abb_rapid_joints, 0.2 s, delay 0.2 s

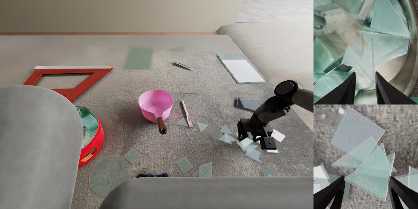R joints -31 57 -39 -84 -79 -71 -34, 416 -332 26, -10 1 -100, 4 100 1, 58. L joints -21 82 -32 -69 -36 -62 -23, 373 486 89, 18 -34 -92, -78 52 -34, 26. Torso joints 667. Base. Camera 62 59 603, 70 -1 -72, -1 -100 0
T_ROB_R: MoveAbsJ [-31.3,56.9,-38.7,-83.7,-79.0,-70.9,-34.2], vmax, fine, tool0;
T_ROB_R: g_MoveTo 58.2;
T_ROB_L: MoveAbsJ [-20.6,82.2,-32.1,-69.3,-35.8,-62.2,-22.9], vmax, fine, tool0;
T_ROB_L: g_MoveTo 25.9;
Set_torso [666.9];
Set_base [0.0,0.0,0.0];

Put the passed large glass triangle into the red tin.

T_ROB_R: MoveAbsJ [-42.4,59.3,-47.5,-82.2,-50.6,-70.8,-48.7], vmax, fine, tool0;
T_ROB_R: g_MoveTo 53.1;
T_ROB_L: MoveAbsJ [-27.7,92.3,-39.0,-79.1,-25.9,-62.3,-26.2], vmax, fine, tool0;
T_ROB_L: g_MoveTo 27.2;
